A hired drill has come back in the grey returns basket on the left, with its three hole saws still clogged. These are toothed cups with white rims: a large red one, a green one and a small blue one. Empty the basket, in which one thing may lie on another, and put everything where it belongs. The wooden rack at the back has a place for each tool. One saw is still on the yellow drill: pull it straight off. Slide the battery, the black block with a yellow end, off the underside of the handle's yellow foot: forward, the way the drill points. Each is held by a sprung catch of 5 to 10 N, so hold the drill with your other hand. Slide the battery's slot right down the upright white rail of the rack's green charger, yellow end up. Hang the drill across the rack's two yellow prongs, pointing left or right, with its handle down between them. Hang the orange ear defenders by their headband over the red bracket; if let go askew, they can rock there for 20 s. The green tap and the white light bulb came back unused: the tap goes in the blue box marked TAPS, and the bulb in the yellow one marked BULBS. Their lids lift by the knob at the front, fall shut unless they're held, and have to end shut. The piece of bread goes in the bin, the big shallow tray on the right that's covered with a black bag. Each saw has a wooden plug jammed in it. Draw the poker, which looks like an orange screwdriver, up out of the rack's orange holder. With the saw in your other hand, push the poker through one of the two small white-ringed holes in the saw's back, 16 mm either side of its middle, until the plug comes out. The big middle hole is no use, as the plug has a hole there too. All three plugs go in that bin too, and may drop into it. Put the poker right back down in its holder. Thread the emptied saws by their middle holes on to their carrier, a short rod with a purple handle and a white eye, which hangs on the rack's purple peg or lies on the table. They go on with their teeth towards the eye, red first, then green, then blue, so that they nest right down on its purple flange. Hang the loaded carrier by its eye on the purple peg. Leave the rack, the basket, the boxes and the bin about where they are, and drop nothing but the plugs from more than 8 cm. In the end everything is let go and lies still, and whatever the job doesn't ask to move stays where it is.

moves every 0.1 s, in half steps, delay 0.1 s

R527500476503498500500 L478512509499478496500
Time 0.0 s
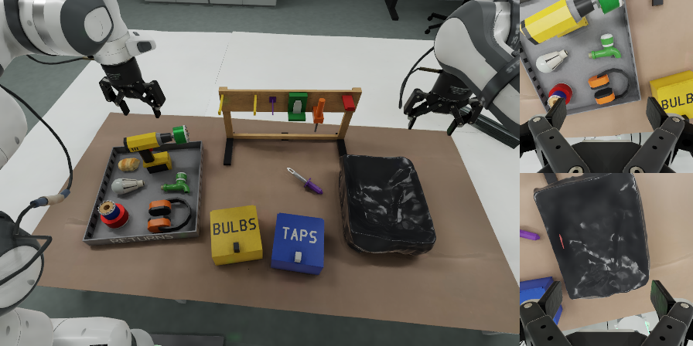C554 R606625370503600493595495470088e604578258 L419625387500600496599500486088e403579273

R551500452506494500500 L457522518498458491500
R586500417508490500500 L429540529498432486500
R612498388511486501500 L414554539497414481500
R623496368514484501500 L408568545495404480500
R622498358517484501500 L407576546493400480500
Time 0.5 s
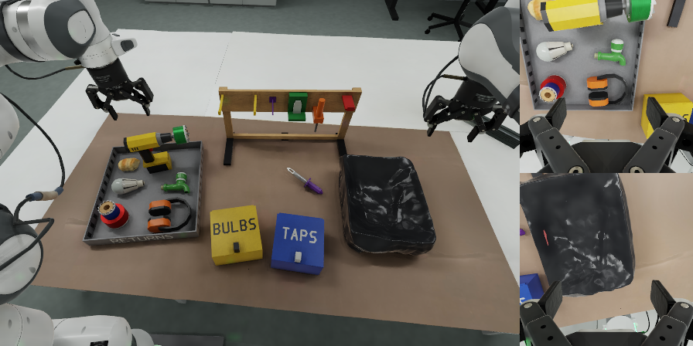C554 R622625360503600495597496475088e604577248 L405631391508600496596494526088e401579275

R618504356517484501500 L411584545493398480500
R614508360517484501500 L414590545491396481500
R615510364516484499500 L416600544491396484500
R616510369516482497500 L414608542489398485500
R617510370516482497500 L416620541488398487500
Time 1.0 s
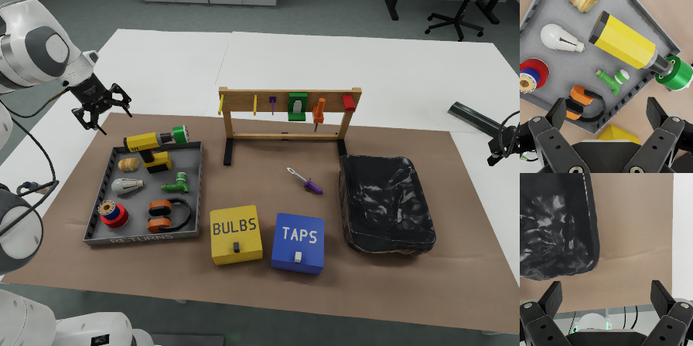C554 R646624336501600503599500483088e603576225 L386649399519598499559489580088e396581282

R616510372516482497500 L416628541488398487500
R616508372516482497500 L417636542488398487500
R616506374516484497500 L419640541488398489500
R610506380516484497500 L420640540489402491500
R605504387514484495500 L424638539489406491500
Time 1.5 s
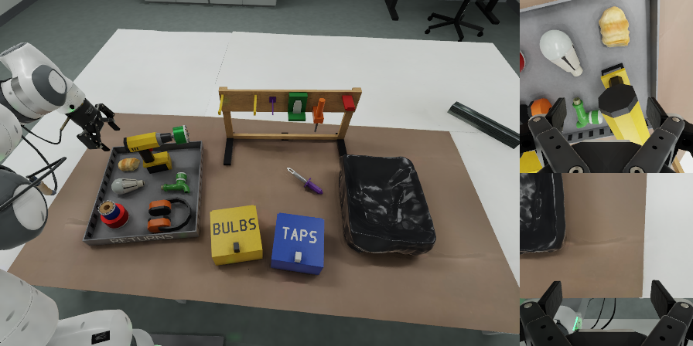C554 R670624313499599511600502492088e602579211 L369675406524597506498495600088e391585290

R587504405512486495500 L437616532490420492500
R569504421510488493500 L449596527492434494500
R539504451506490495500 L469556520496458496500
R517504474506494495500 L486524515500476497500
R505504488503496494500 L497502511501488499500
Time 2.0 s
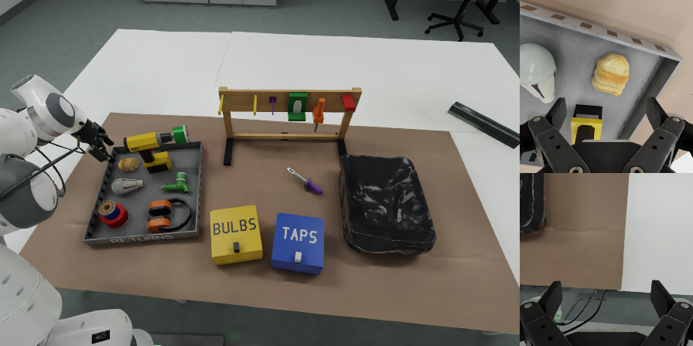C554 R683624300498599516600502498088e602581205 L359693409523597509462501592088e388590298

R500504492503496494500 L500492508501492499500
R500504492503496494500 L501492507501494499500
R500504492503496494500 L501492507501494499500
R499502490502496496500 L500494506
R498500491 L500496503
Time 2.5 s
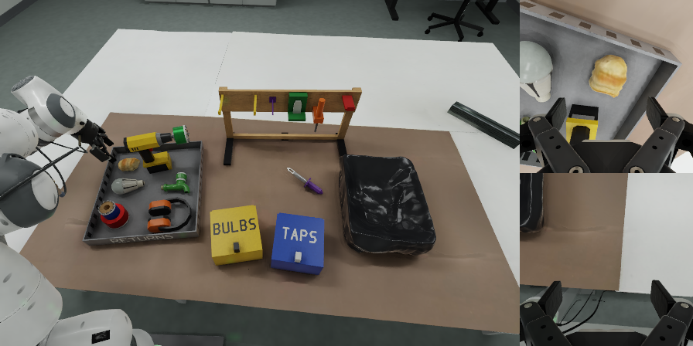C554 R683625300499599517600501499088e602582205 L359692410524597510459501591088e387590298

R497500494
hold
hold
hold
hold
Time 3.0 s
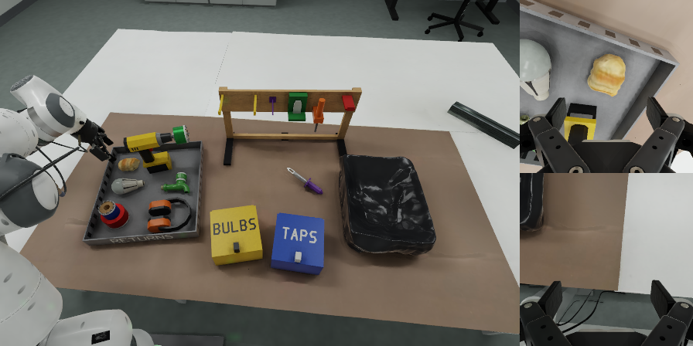C554 R682625299500598518600500500088e601583203 L359692410524597510458500591088e388590298

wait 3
L510520499500504500500
L521540500501508499500
L528568501501510499500
L531594504500510500500
L527598506500510500500
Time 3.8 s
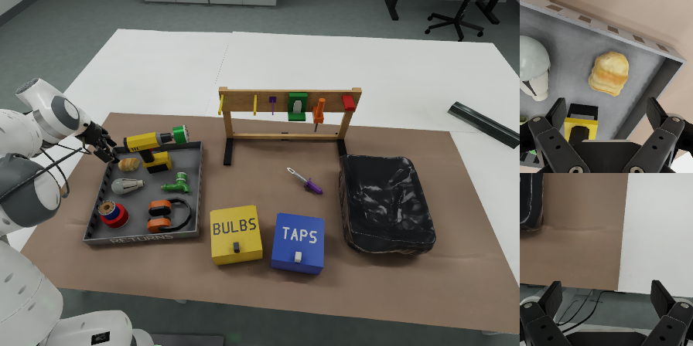C554 R682624299500598517600500500088e601583203 L362697410524597510459500591088e388591300

L521592508500508500500
L514570509501508499500
L508550506501508499500
L506530503501508499500
R501496501 L503518503501508499500
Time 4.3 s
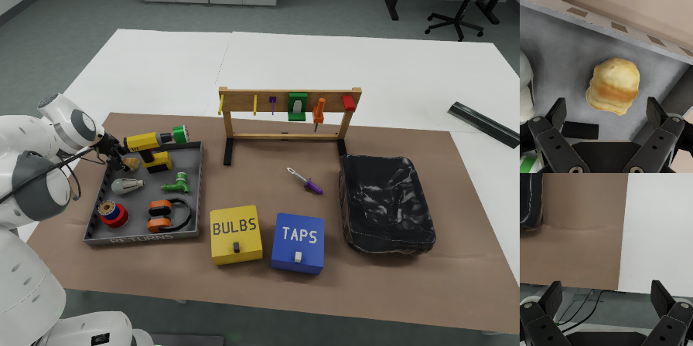C554 R682625299500599517600500500088e601582203 L365709411523597509460501591088e388594304

R501496501 L503512503503508500500
R501496501 L503512503504508499500
R501496501 L504512502501508499500
R501496501 L504512502501506499500
R500496500 L503512500
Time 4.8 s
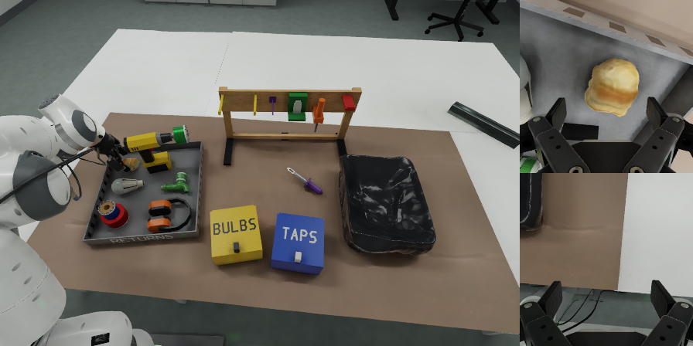C554 R683625299500599517600500500088e601582203 L365709412523597509461500592088e388594304

L500510500
L499508501
L497502500
hold
hold
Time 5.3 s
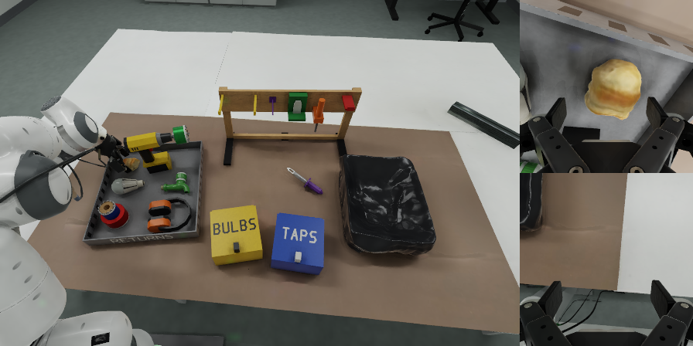C554 R683624299500599517600500500088e601582203 L365711412524597509462500593088e388595305

hold
hold
hold
hold
L501498501500500500460
L500498500500500500460
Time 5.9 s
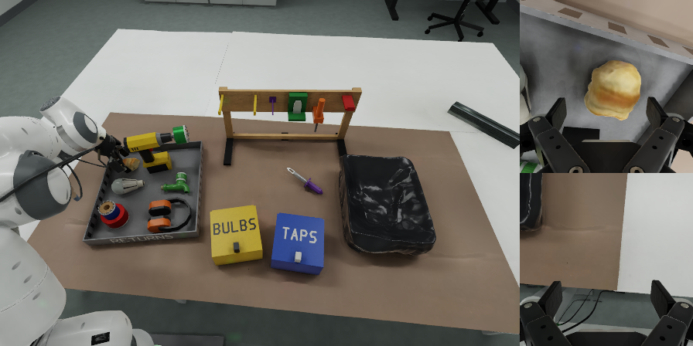C554 R683624299500599517600500500088e601582203 L365711412524597509462500593086e388595305

L500498500500500500460
L500498500500500500460
L500498500500500500460
L500498500500500500460
L500498500500500500460
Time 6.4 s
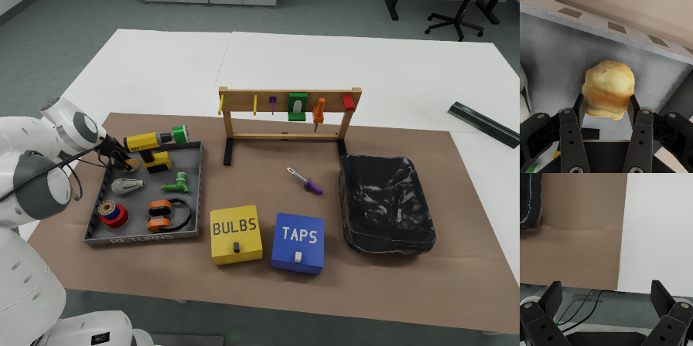C554 R683625299500599517600500500088e601582203 L365711412524597509462500593050e388595305

L500498500500500500460
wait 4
L501476499
L501456499
L502410493499500501490
L501374483497498506490
L494360446490492525490
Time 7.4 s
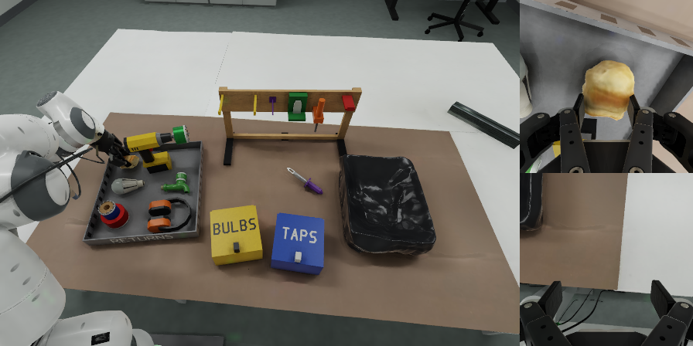C554 R683624299500599517600500500088e601582203 L366702413525596511463499593049e389592301

L489364410484484544490
L495384360475474568490
L505406320470468586490
L522420297467466589490
L532428291467468586490
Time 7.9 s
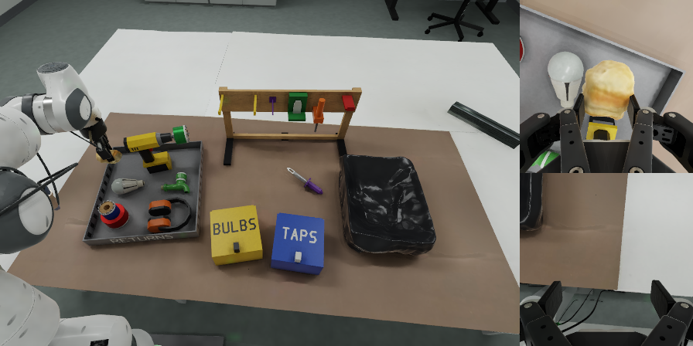C554 R683624299500599517600500500088e601582203 L364680393482598495453496588049e396583284

L552434300464474570490
L565436312460478557490
L589444342460484533490
L608450365460486515490
L636460394461490489490
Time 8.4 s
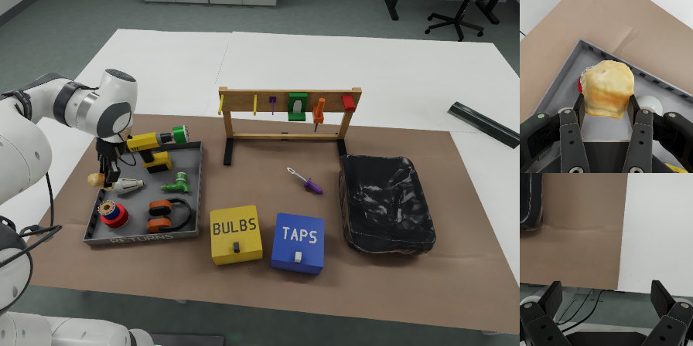C554 R683624299500599517600500500088e601582203 L382668359457583465443506582049e402578270

L660466412460488471490
L675470440464490457490
L679476460466494447490
L687486480469498439490
L692494492468498435490
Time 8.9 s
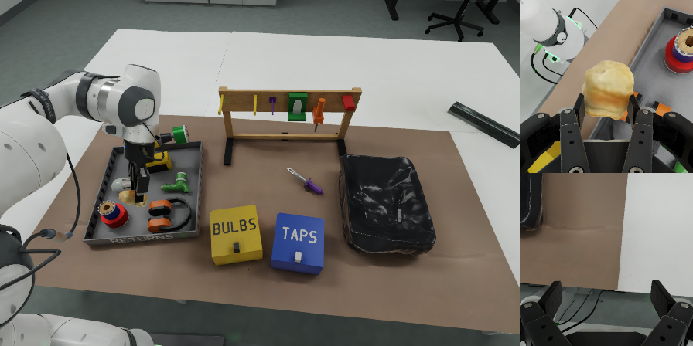C554 R683624299500599517600500500088e601582203 L417663344486582445447541574049e405578271

L694500500471498435490
L694504506474500435490
L694508509478500437490
L695508510482502438490
L699512515487500441490
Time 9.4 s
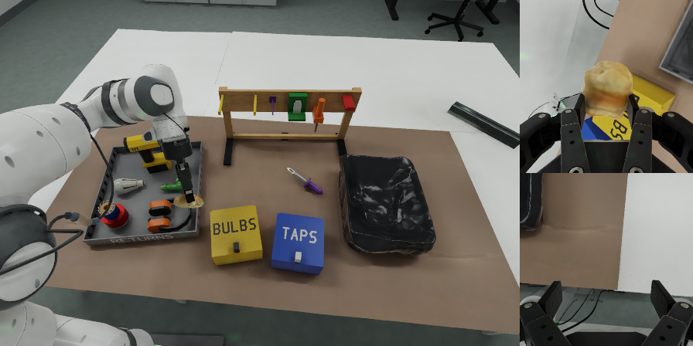C554 R683624299500599517600500500088e601582203 L457662343525570433473571565048e407581280

L702516518493500444490
L700518519500498449490
L700518519503498452490
L700518519509498459490
L700520519513498464490
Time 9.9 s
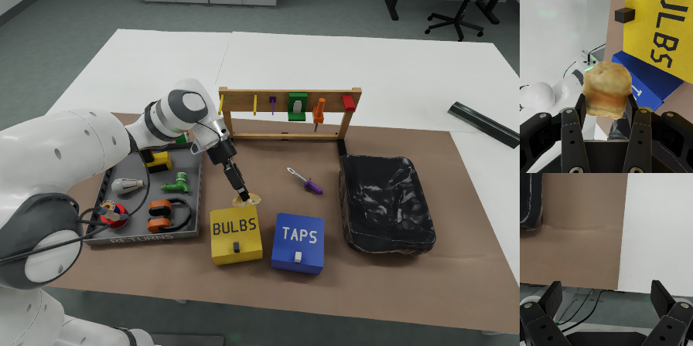C554 R683624299500599517600500500088e601582203 L496663345550556435499576565046e413585288

L703520519520496471490
L706520519524494476460
L707520518532492485460
L706518516539492492460
L707516515547490501490
